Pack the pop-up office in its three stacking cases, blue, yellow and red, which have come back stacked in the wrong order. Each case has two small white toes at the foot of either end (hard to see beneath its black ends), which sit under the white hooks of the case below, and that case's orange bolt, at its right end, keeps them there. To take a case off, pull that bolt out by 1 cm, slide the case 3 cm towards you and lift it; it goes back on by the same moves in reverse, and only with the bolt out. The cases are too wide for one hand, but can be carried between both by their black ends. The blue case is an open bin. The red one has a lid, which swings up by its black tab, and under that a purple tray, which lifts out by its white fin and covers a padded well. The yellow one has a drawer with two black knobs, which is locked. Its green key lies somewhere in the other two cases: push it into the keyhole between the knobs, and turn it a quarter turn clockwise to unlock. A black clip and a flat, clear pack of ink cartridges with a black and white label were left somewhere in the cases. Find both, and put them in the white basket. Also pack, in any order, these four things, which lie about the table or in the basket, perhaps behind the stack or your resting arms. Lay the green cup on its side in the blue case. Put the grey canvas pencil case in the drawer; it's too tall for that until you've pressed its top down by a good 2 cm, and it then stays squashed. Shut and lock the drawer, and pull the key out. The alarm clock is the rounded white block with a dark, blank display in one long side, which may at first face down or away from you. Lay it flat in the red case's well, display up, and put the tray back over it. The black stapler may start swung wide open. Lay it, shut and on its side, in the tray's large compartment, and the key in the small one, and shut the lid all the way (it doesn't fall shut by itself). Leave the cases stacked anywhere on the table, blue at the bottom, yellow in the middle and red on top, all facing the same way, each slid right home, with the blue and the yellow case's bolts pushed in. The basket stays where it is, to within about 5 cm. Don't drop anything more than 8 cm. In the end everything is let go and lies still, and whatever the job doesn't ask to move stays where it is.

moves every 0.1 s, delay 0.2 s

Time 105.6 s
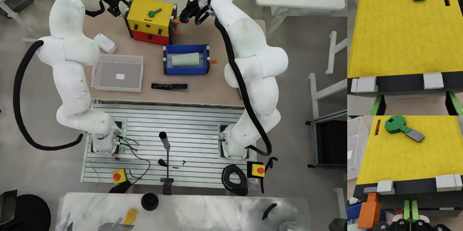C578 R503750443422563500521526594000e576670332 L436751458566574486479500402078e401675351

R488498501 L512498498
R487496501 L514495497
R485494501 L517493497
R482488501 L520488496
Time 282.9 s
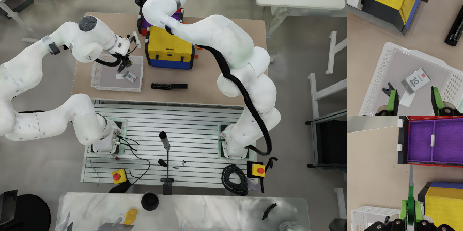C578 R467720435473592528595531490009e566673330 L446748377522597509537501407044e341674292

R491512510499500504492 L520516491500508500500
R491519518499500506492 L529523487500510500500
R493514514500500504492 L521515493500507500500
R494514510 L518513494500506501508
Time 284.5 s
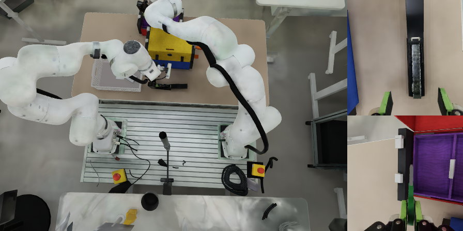C578 R459754454464590527591540489009e560692345 L481774359521598498490500401061e367661316

R497525505 L498499503
R497526505 L498500500
R497524504 L500500499
R499518501
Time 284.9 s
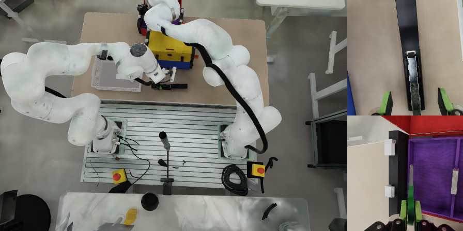C578 R458765457464589527591540489009e558698348 L483776359521598498488500401060e373660318

R500520500
R499518501
R499506501
hold
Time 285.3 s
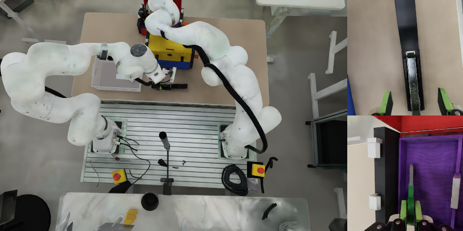C578 R458772457464589527591540489009e557700349 L483776359521598497488500401060e373660318

hold
R500501499
R500501500500500501514
R500501500500500501514
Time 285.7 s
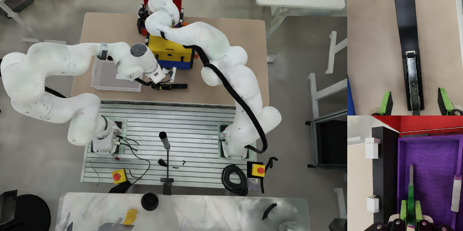C578 R458772457464589527591540489009e557701349 L483776359520598497488500401060e373660318

R500500500500500500514
R500500499500500500505
R501499499
R502499500
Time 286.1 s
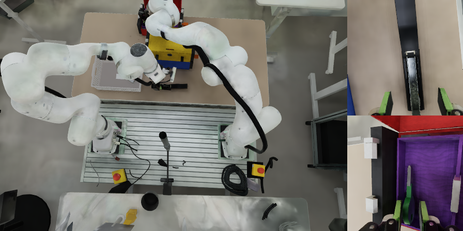C578 R458772457464589527591540489023e557700349 L483776359520598497488500401060e373660318

R505498500
R506496499
R509496499
R509495499
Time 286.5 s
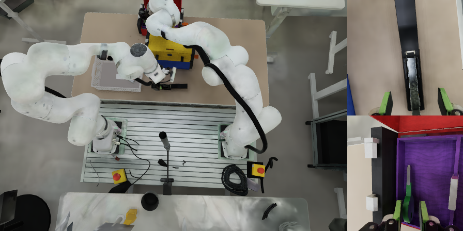C578 R460771457464589528591540489023e558699349 L483776359520598497488500401060e373660318

R507493499
R506490499
R503482498
R502477498
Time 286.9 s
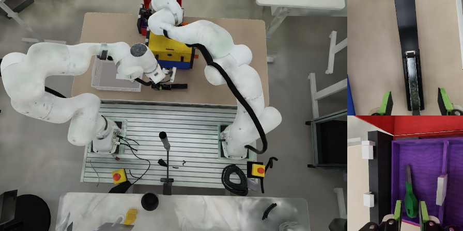C578 R463768457464589528591540489023e560695348 L483776359520598497488500401060e373660318

R500483498
R501488498
R502490499 Le496502503
R502486498 Le496502503
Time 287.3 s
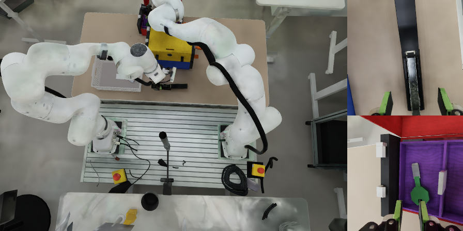C578 R463760456464589528591540489023e561692346 L483776359520598497488500401060e372660318

R503487498
R502492498
R501494499
R501493498
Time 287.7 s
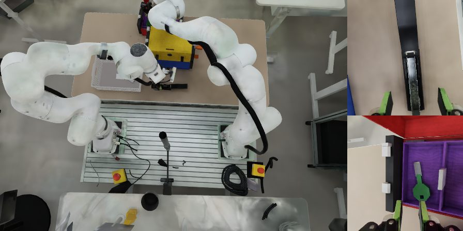C578 R464755456464589528591540489023e562690345 L483776359521598497488500401060e372660318

R501493498
R501493499
R501496499
R500498499
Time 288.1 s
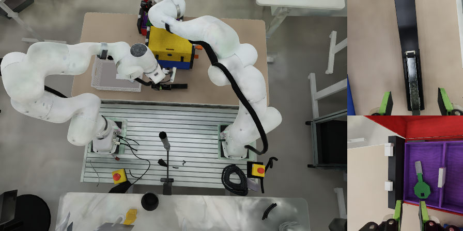C578 R464753455464589528591540489023e562689345 L483776359520598497488500401060e372660318

hold
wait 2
L500505500500499499500
L500509499500498500500
L501518499
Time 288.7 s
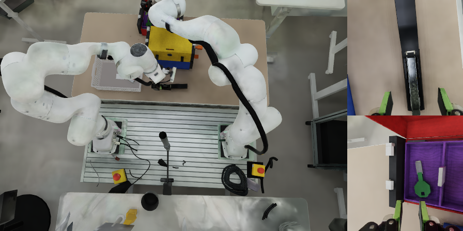C578 R465752455464589528591540489023e562689345 L483776359521598497488500401060e372660319

L503523500
L503526501
L502525500
L502517500
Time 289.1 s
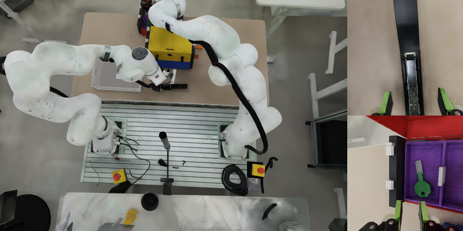C578 R465752455464589527591540489023e562689345 L483784358520598498490500401060e378659319

L502509500
L501503501
L499502502
L500502501500499499460
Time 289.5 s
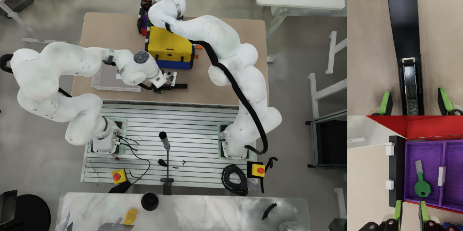C578 R465752455464589527591540489023e562689345 L484788358520598498490500401060e384658320

L501501501500499499460
L500501500500500500460
L500501500501500500460
L500501501501500500460
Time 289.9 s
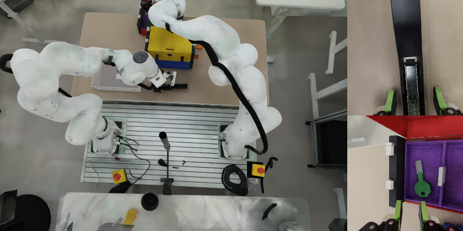C578 R465752455464589527591540489023e562689345 L484789358521598498490500400041e384658320

L500501501500500500467
L499501500500500500467
L499501500500500500467
hold
